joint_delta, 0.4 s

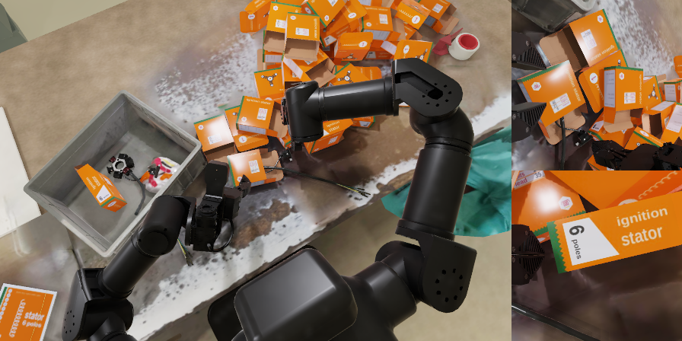R joints -115 -49 127 -107 121 -68 -34, 422 -305 41, -2 -5 -100, -93 38 0, 0. L joints -57 31 -54 -124 126 58 78, 389 -63 156, 48 -43 -76, -67 -75 0, 41. Camera 133 19 981, 28 -17 -94, -51 -86 0

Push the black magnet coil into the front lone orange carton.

R497516490510493493494500 L500500500500500500500499
